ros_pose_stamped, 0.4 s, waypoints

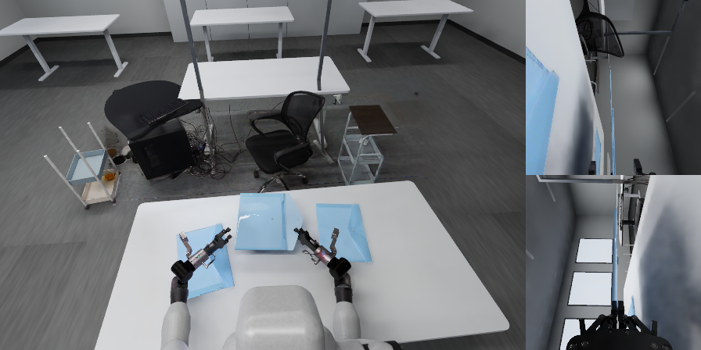R 583 -160 83, 81 59 0, -1 0 -100, 1. L 593 166 88, 67 -74 -2, 2 -1 100, 52. Camera -85 33 1161, 70 -4 -71, -8 -100 -2
right_pose: {position: {x: 0.5827, y: -0.1602, z: 0.0829}, orientation: {x: -0.631, y: 0.322, z: -0.317, w: 0.630}}
right_gripper: {position: 0.0008}
left_pose: {position: {x: 0.5927, y: 0.1659, z: 0.0875}, orientation: {x: 0.666, y: 0.260, z: 0.251, w: 0.653}}
left_gripper: {position: 0.0521}

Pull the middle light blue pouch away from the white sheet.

right_pose: {position: {x: 0.5826, y: -0.1597, z: 0.0838}, orientation: {x: -0.630, y: 0.323, z: -0.318, w: 0.630}}
right_gripper: {position: 0.0000}
left_pose: {position: {x: 0.5933, y: 0.1616, z: 0.0871}, orientation: {x: 0.665, y: 0.260, z: 0.249, w: 0.654}}
left_gripper: {position: 0.0430}
